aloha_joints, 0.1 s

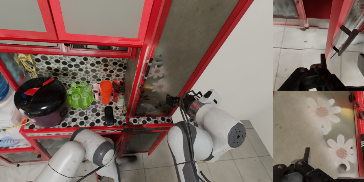R joints -5 -63 -13 -155 10 146 -28, 399 -348 537, 82 7 -57, -8 100 -1, 87. L joints -36 72 -22 -135 131 112 -7, 171 19 -252, 59 5 -80, 7 -100 -1, 51. Camera -2 -12 1095, 59 -21 -78, -13 -98 17
[-0.632, 1.260, -0.376, -2.360, 2.285, 1.946, -0.125, 0.58, -0.090, -1.099, -0.224, -2.709, 0.169, 2.540, -0.486, 1.00]

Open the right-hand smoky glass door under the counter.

[-0.579, 1.210, -0.379, -2.459, 2.240, 1.927, -0.196, 1.00, -0.090, -1.099, -0.224, -2.709, 0.166, 2.540, -0.486, 1.00]
